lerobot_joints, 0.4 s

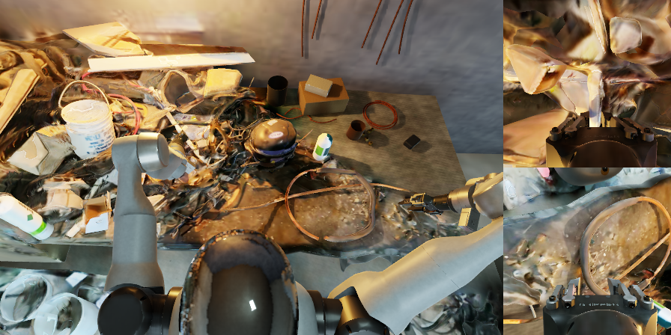R joints -106 -48 -7 82 -41 27 51, 382 -544 169, 26 39 -88, 24 86 45, 44. L joints 150 80 -30 -74 -43 28 -21, 747 315 69, 85 11 -52, -43 73 -54, 19. Camera -38 -15 1166, 49 1 -87, 3 -100 0
{"right_j1.pos": -106.2, "right_j2.pos": -47.9, "right_j3.pos": -6.7, "right_j4.pos": 81.9, "right_j5.pos": -40.9, "right_j6.pos": 27.0, "right_j7.pos": 51.3, "right_grip.pos": 43, "left_j1.pos": 149.8, "left_j2.pos": 79.8, "left_j3.pos": -30.0, "left_j4.pos": -73.6, "left_j5.pos": -43.3, "left_j6.pos": 27.8, "left_j7.pos": -21.4, "left_grip.pos": 19}

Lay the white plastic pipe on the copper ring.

{"right_j1.pos": -106.2, "right_j2.pos": -47.9, "right_j3.pos": -6.7, "right_j4.pos": 81.9, "right_j5.pos": -40.9, "right_j6.pos": 27.0, "right_j7.pos": 51.3, "right_grip.pos": 44, "left_j1.pos": 149.6, "left_j2.pos": 79.0, "left_j3.pos": -31.0, "left_j4.pos": -73.8, "left_j5.pos": -42.1, "left_j6.pos": 27.8, "left_j7.pos": -20.8, "left_grip.pos": 0}
